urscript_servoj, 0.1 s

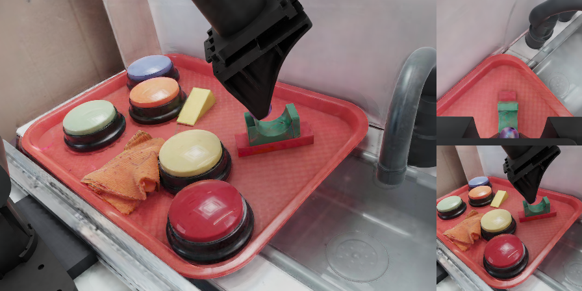R joints -14 84 53 -34 12 22, 286 -92 70, 35 -31 -89, -63 -78 2, 23. Camera 28 -362 313, 46 64 -62, 72 -68 -16
servoj([-0.2427, 1.4731, 0.9245, -0.5889, 0.2157, 0.3809])
rq_move(177)

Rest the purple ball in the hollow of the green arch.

servoj([-0.2599, 1.4948, 0.9181, -0.5205, 0.1957, 0.3620])
rq_move(211)
